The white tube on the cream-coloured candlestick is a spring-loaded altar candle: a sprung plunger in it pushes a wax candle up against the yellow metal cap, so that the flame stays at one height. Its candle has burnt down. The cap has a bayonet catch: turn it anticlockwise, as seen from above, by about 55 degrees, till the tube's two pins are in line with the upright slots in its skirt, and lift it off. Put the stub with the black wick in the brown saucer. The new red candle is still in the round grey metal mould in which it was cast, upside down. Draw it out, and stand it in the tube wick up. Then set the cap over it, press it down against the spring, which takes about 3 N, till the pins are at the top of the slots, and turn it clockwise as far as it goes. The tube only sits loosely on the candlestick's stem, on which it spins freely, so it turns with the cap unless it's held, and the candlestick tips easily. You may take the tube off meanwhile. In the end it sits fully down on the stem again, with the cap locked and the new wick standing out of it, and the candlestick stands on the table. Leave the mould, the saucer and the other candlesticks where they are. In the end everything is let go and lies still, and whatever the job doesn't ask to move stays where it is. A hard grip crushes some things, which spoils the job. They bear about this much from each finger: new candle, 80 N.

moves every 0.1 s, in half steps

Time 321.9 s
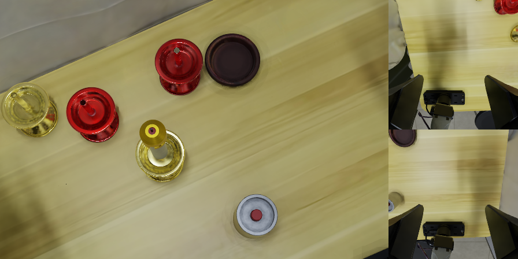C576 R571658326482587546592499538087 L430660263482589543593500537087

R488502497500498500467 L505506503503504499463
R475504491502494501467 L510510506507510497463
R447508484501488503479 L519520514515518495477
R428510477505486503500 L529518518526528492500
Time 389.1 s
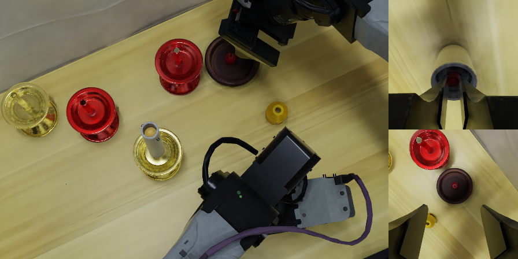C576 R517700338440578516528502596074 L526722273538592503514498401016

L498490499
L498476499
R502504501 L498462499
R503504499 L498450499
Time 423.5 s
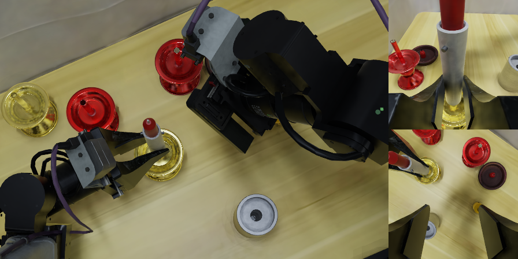C576 R510678306443574535554502584069 L488707298589495546546499411024

R569548521497546493500
R575570527497552493500
R570570536498556496500
R549542530502544501500
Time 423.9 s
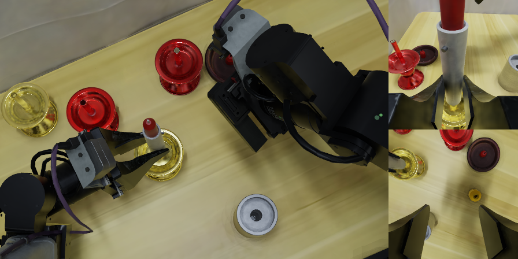C576 R519689309456579543571501571069 L488707298589495546546499411024

R544538532503544502500
R546542533505548503500
R543536526503540502500
R547544527504540500500
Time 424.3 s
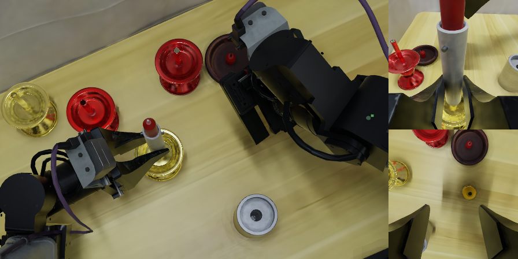C576 R524697312465579550582501557069 L488707298589495546546499411024

R546550528503540502500
R541544521504534500500
R538554519504526500500
R527558517506520501500
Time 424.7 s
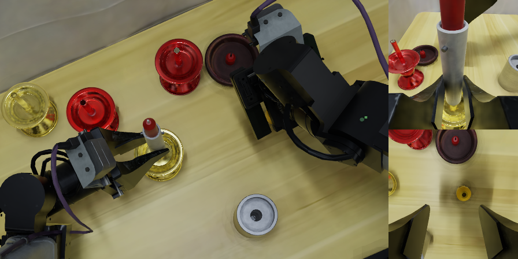C576 R528705315471579554589500546069 L488707298589495546546499411024

R528562515504516500500
R525558513504514500500
R518550513503510502500
R517550510504508500500
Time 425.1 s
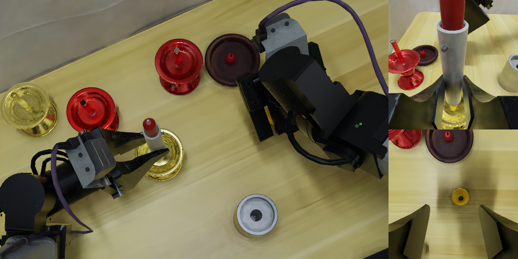C576 R530713316472578556590501543069 L488707297589495546546499411024

R516548508503508499500
R516540505501506498500
R516532505501506498500
R517530503500506496500
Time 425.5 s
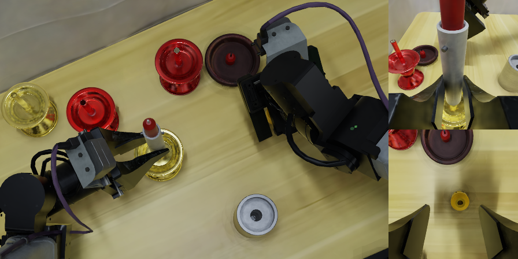C576 R531717317472577557591502542069 L488707297589495546546499411024

R518532502500504496500
R520536498499504494500
R523536498499504494500
R522532499499504494500
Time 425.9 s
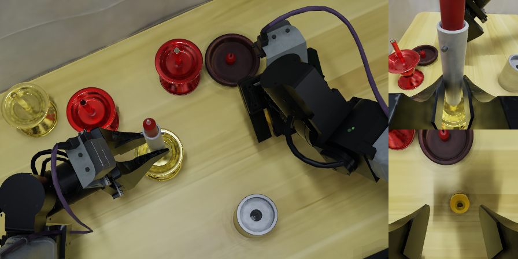C576 R531720317472577557591502542069 L488707297589495546546499411024

R520526498499504494500
R518520497499504494500
R519518495499502494500
R519520495497502493500
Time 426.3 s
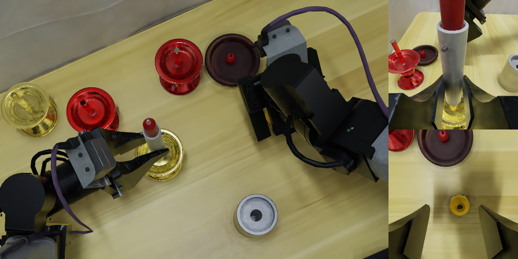C576 R531721317472577558591502542069 L488707297589495546546499411024

R520520494497502493500
R518516494497502493500
R512510496
R508504498
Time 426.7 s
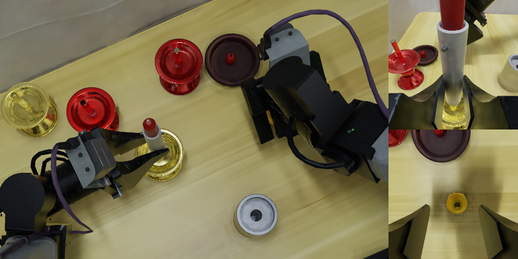C576 R532722317473578557591501541069 L488707297589495546546499411024

R507504500
R507504500
R506502499
R504502498
R504502498
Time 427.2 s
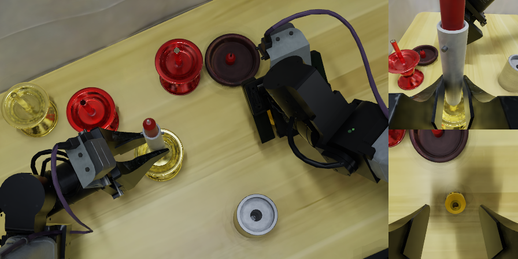C576 R533723317474578557591501541069 L488707297589495546546499411024

R502502497
R502502497
R502502497
R502502497
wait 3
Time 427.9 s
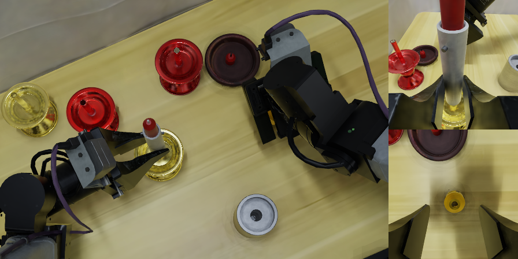C576 R533723317475578557591500541069 L488707297589495546546499411024

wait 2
R499508502
R500514504
R500528507
R498530511
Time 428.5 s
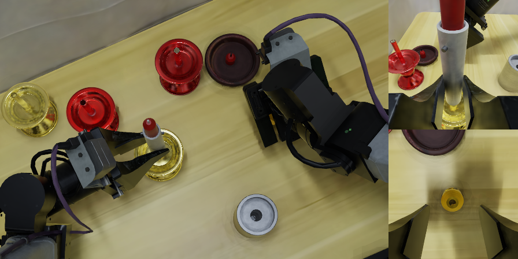C576 R535727316477580555591498541069 L488707297589495546546499411024

R492520514506500506500
R485512517506500509500
R481506519508500510500
R482508517508500510500
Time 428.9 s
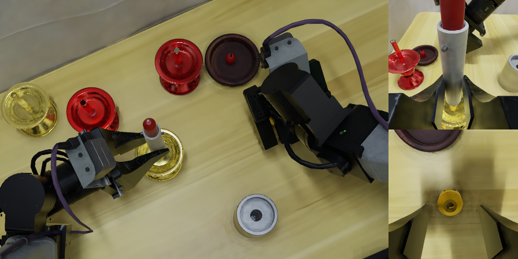C576 R535731316478581555591498540069 L488707297589495546546499411024

R486508515506500509500
R486504515506500509500
R483502516508500510500
R483504516508500510500
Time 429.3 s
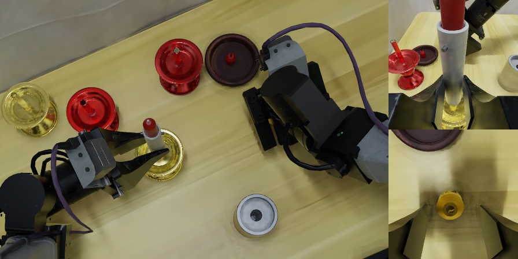C576 R535734316478581555591498540069 L488707297589495546546499411024

R486504515506500509500
R486498515506500509500
R484492514506500509500
R485490512506500509500
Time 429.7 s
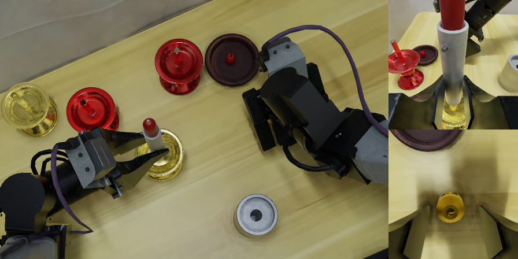C576 R535735316477580555591498540069 L488707297589495546546499411024

R487492513505500508500
R488492512505500508500
R489494510503500507500
R491496506
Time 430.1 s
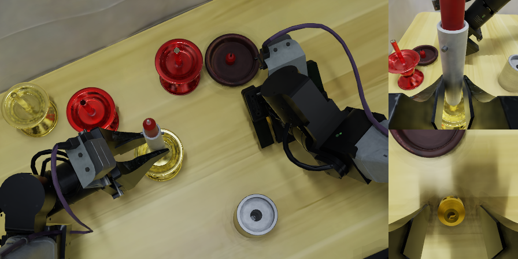C576 R534734318476579557592499540069 L488707297589495546546499411024

R494498501
hold
hold
hold
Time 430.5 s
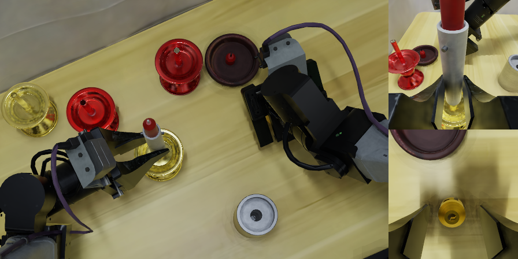C576 R534734318475578557592500540069 L488707297589495546546499411024

R497500498500498500460
R497500498500500500460
R497500498500500500470
R495500497500500500490
